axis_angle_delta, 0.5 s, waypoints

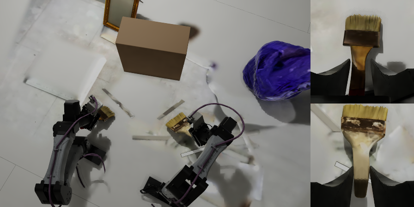R 306 -234 118, 13 58 -81, 94 -32 -8, 31. L 152 253 81, 57 -12 -81, -22 -98 -1, 40. Camera 66 -144 1178, 26 14 -95, 46 -89 0

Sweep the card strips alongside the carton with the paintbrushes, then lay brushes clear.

right position: 0.8 0.1 -0.3; rotation: 0.56 -0.78 0.26 1.9; gripper: 0.0
left position: 1.0 0.1 0.7; rotation: 0.05 -1.00 0.00 2.5; gripper: 0.0
